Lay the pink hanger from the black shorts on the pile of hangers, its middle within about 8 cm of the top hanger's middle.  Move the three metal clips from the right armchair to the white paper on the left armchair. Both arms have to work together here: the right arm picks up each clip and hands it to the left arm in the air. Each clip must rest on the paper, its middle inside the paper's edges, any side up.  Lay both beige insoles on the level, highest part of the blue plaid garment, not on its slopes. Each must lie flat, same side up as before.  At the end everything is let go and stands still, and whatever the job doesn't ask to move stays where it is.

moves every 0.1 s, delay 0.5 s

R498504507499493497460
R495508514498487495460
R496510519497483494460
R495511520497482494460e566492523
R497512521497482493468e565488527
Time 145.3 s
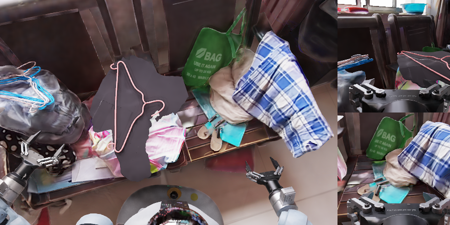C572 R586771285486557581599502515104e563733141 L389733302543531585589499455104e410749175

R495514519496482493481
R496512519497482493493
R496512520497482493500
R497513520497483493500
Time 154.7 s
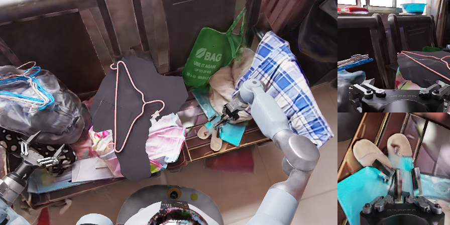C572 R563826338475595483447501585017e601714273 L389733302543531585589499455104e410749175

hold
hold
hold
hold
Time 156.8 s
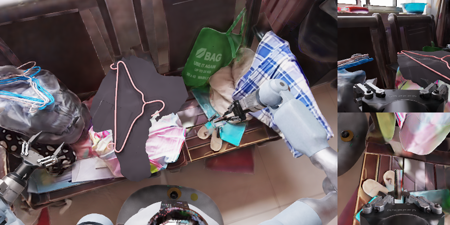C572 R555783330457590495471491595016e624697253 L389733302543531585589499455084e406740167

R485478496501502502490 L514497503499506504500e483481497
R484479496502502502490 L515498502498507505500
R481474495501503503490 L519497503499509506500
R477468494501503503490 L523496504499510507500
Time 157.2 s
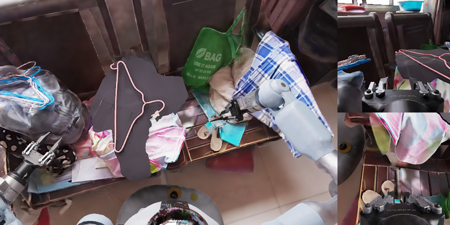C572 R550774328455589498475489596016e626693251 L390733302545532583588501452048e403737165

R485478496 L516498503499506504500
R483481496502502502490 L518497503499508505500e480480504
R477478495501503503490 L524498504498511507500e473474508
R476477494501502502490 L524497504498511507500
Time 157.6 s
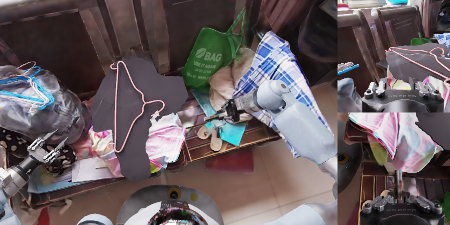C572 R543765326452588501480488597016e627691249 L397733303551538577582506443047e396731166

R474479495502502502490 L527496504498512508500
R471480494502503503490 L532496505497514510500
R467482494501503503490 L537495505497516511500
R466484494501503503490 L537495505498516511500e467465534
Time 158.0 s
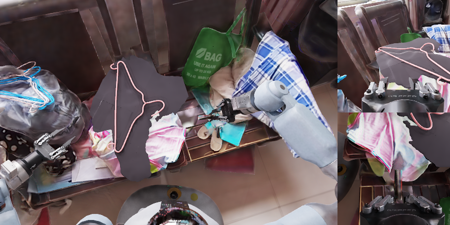C572 R536755324449586504485487598016e628689248 L404732304556544570574512434047e389726168

R465487494501502503490 L537495505498517511500e468462538
R465489494501502502490 L537496505497517511500
R464493494501503502490 L536496505497516510500
R464494493501503503490 L536496505497516510500
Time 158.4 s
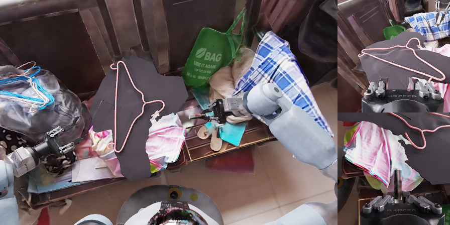C572 R524746322446584508491485598016e627689250 L417730307561556556556519419047e376716178

R464496493501502503490e491477516 L537497505497516510500
R465497494501502502490 L537498505497516510500
R467498495501502501490 L537502505497514509500
R466499495501502501490e483466521 L537504506497512508500
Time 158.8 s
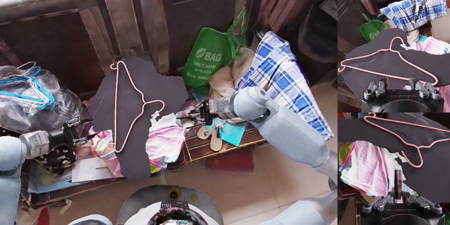C572 R511741320444582512497483599016e624689256 L431728309562568539532523408047e364703195

R468499496501502501490e482470520 L535509505497509505500
R473498496501502501490 L530512504498506503500
R480499497 L522512502498504502500
R482499497500501501490e488487511 L518511501499503500500
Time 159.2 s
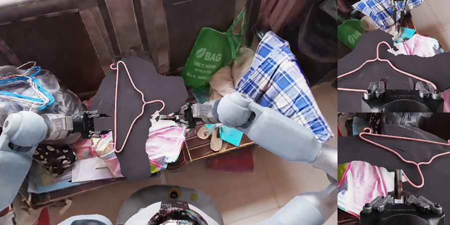C572 R497739318441579515502483598016e620683261 L444727311558578524510522403047e358691215

R484499498e488484509 L516511501
R487498499 L514511499
R490499499501501500490 L513509499
R492499500 L511507499
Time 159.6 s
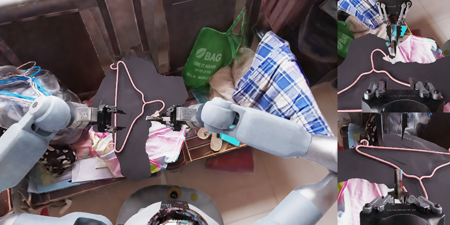C572 R485739317440578518507482598016e614673269 L456729314552584515496521402047e358679233

R492499498e492479502 L510506498
R493499498e491473501 L509506498
R496499501501500500490 L509506498
R496499501 L509506498
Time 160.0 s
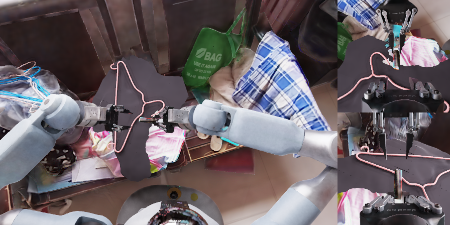C572 R478738316440577519508482598016e609668273 L462733315552584515494521402047e359676238

R494499500e492482501 L509506498
R495500500500501501490e491476500 L507505498
R499499503 L506504497
R501500501 L505503497
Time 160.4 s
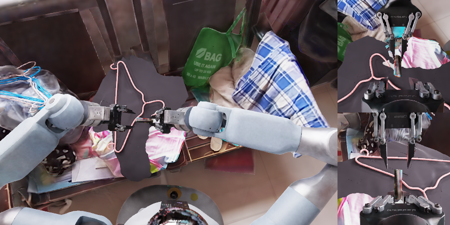C572 R475738315440577520509482598016e606663275 L464734316552584515494521402047e360675240

L505502497
L504502498
L504502498
L503502499
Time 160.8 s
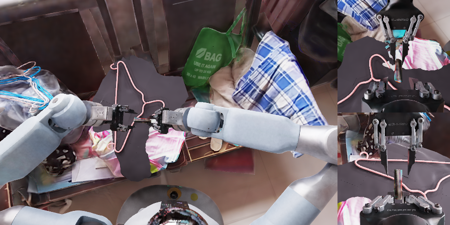C572 R473738315439577520510482598016e604658275 L465735316551585514493521402047e360674242

L502501499
hold
hold
hold
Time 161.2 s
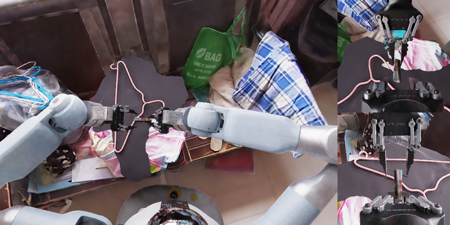C572 R474738315439577521510482598016e604657275 L466735316552584514493520402047e360674242

L501502501
L502503503
L501502502
L500501501499500501462
L500500501499500501462
L500500501500500500473
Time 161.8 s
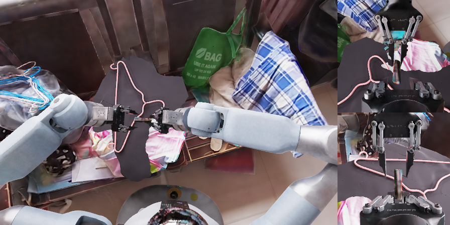C572 R473738315439576521510482598016e603657275 L466736316552584513493520402047e361674242

L500500500500500500492
L500500500500500500494
L499500500500500500494
L499500500500500500494
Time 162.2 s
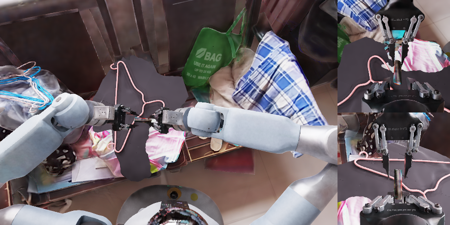C572 R473738315439576521510482598016e603657275 L467737316552584513493519402036e361674243

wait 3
R500500501500500500516
R500500501500500500516
R500500500500500500513e495487499
Re495487499
R510493498 L496496499
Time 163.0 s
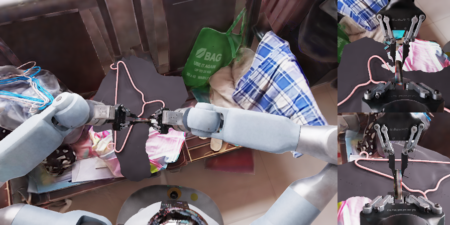C572 R473738315439577520510482598016e603657275 L467737316552585513493519402016e361674244

R519485495500499499500 L492493498
R528486498500498499500e514477475 L482489495500497498490
R532493499500497498500e513478474 L474486491501494497490
R536502503500498497500 L471491487501491495490
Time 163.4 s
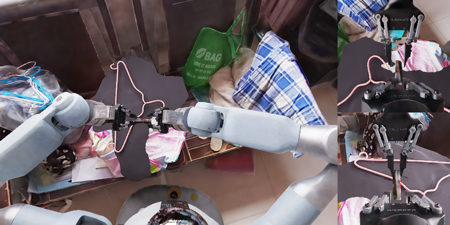C572 R473738315439576521510482598031e603654274 L467737316552585512493519402016e361674243

R534504503499497498500 L472497484500489493490
R534506503498497498500 L471502482499488492490
R535505507499497498500 L472502482500488493490
R534506506499497498500 L473503481500488493490
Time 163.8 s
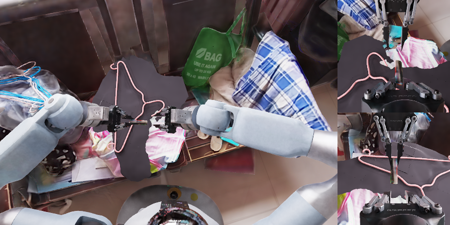C572 R482734314440577519507482598031e608650268 L462734314552584513495518402016e360677237

R534506507499497497500 L473503481499487492490
R533508507499497497500 L472504482499487492490
R533509508499497498500 L471504482500487493490
R532512507499496498500 L471505481500487493490
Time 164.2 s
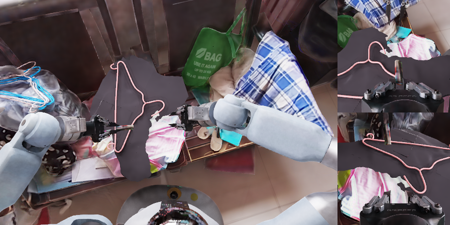C572 R496736315442580515501483598031e614649260 L449734307557579521512517402016e358690215

R532513508499496497500 L471505481499487493490e526503449
R531515508499496497500 L471507482499487493490e526494452
R530517508499496497500e504509500 L470510482499487494490
R529519508498496497500e503511503 L471513482499487494490
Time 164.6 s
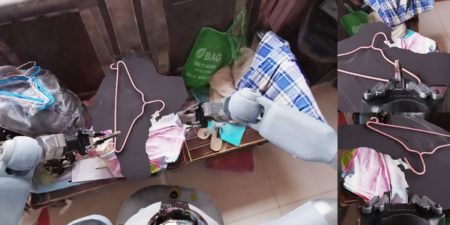C572 R510740317445583511495484599031e618650255 L437736300561573531531514406016e364702192

R526519508498495497500 L473515482499487495490
R526520509499495497500 L475519482498487495490e531494466
R526521509498495496500 L477521482499487495490e530492469
R527522508498495496500 L479525482499488496490
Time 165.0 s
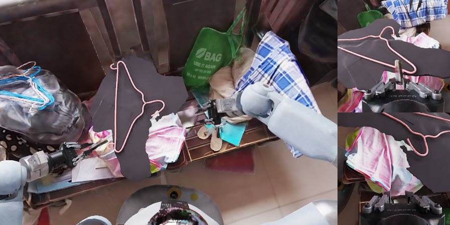C572 R523746320449586506488485598031e619651253 L426738292561567541549509413016e376705171

R526521509499495497500e498510508 L482527483498488496490
R527522508498495497500e499512508 L485529485499489497490
R526520509498495497500 L486531486499490498490
R525520511499495496500 L489532487499490499490
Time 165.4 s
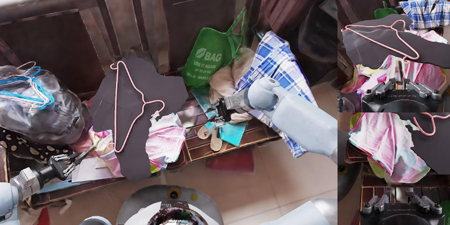C572 R532753323453588502481488597031e620655255 L416743286558563551562505422016e387706158

R526521510499495496500 L491533488499491499490
R525523510499495496500 L494533489499492499490
R523524512498494496500e491513516 L494533490499492499490
R519525514498493495500e487516520 L495533490500492499490
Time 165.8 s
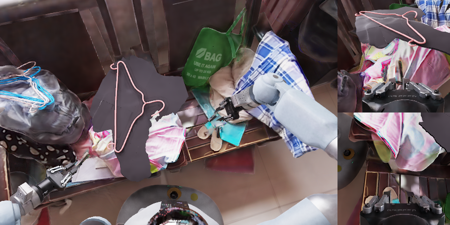C572 R545764327458591496472492596031e618659259 L408756279552561560575501434016e400706148

R516525517499494495500 L495534490500492500490
R512525518499493495500 L496534492499493500490
R511526520498492495500 L497534493499493499490
R508526521498492495500 L498535495500494499490
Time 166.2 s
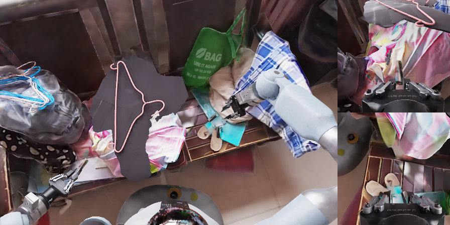C572 R555774331465593491465495593031e615663265 L404769274544562565583500444016e409708144

R507526523498493494500 L499536496500495499490e499502501
R505527522498493494500 L500535499500496500490e492502504
R503527521499493495500e469528521 L502537499
R503529518499495495500e473529516 L503536503499499499490
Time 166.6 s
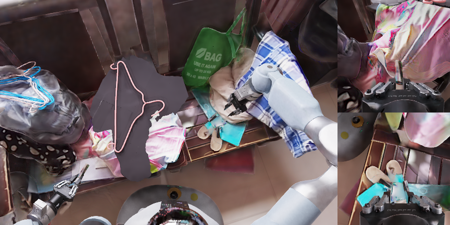C572 R560785337473595486455501589031e608670274 L402783270537563568588500452016e416711142

R500529516500496496500 L503535506
R497530511500496497500 L504535507e487513511
R498527508500496498500 L504532507e485510511
R500517505 L503521503
